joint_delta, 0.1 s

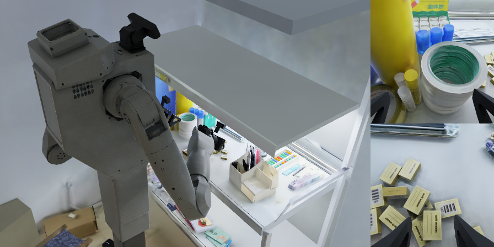R joints -12 -26 47 104 -60 -38 -47, 538 -10 49, 66 17 -73, 24 -97 -2, 46. L joints -32 3 2 -126 4 27 1, 435 243 128, 92 -1 -39, 0 -100 1, 89. Camera -546 -1255 1308, 47 68 -56, 82 -58 0

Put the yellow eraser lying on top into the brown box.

R500499505490504506508501 L500500500500500500500499
